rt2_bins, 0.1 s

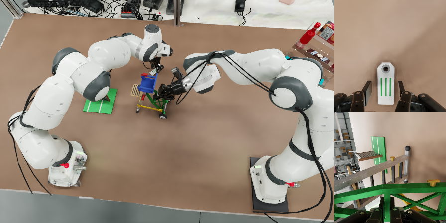R 329 90 132, -26 85 -46, -6 -49 -87, 11. L 583 123 22, 1 0 -100, -70 -71 -1, 48. Camera -186 -4 1162, 39 2 -92, 8 -100 1

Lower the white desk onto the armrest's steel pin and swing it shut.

0 128 128 128 128 128 128 254 128 128 128 128 128 128 116
